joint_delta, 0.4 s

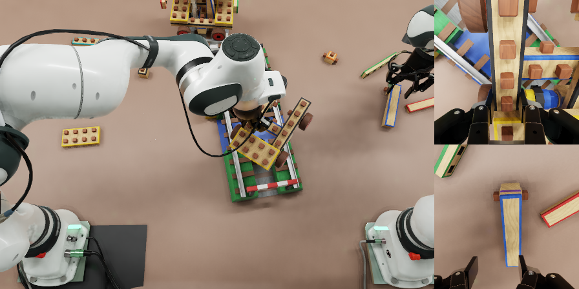R joints 1 10 -8 -132 8 124 5, 440 -567 105, -28 11 -95, -32 -95 -2, 56. L joints -50 19 -16 -108 2 132 -30, 277 -65 201, -2 -13 -99, -58 -81 12, 32. Camera -93 19 1035, 35 1 -94, 0 -100 -1

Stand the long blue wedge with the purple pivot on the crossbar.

R495538495488483554485501 L460537516513402462174469
